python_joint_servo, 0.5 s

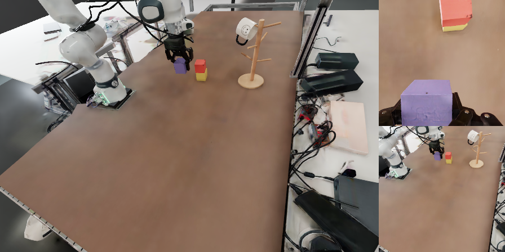R joints 6 -9 18 -146 4 139 -73, 409 181 169, 1 1 -100, 100 8 1, 49. Camera 841 -532 642, -35 55 -75, 90 41 -12
arm.servo_j([0.102, -0.156, 0.314, -2.551, 0.064, 2.423, -1.268])
arm.gripper.move(0.049)

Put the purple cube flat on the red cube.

arm.servo_j([0.224, 0.138, 0.429, -2.153, -0.087, 2.276, -1.033])
arm.gripper.move(0.009)
